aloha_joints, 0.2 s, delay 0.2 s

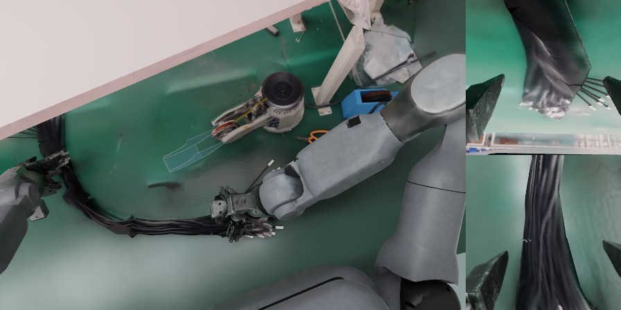R joints -127 -61 75 131 98 -19 15, 273 53 72, 9 50 -86, 99 -16 1, 86. L joints 119 44 -40 -85 52 -5 0, 619 449 52, 61 -3 -79, 5 100 0, 88. Camera 167 44 1063, 25 -9 -96, -34 -94 0
[2.070, 0.763, -0.699, -1.492, 0.904, -0.094, -0.002, 1.00, -2.216, -1.067, 1.302, 2.291, 1.718, -0.333, 0.265, 0.98]

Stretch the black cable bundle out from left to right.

[2.201, 0.864, -0.758, -1.271, 0.858, -0.236, -0.109, 1.00, -2.328, -1.098, 1.251, 2.272, 1.679, -0.274, 0.359, 0.99]
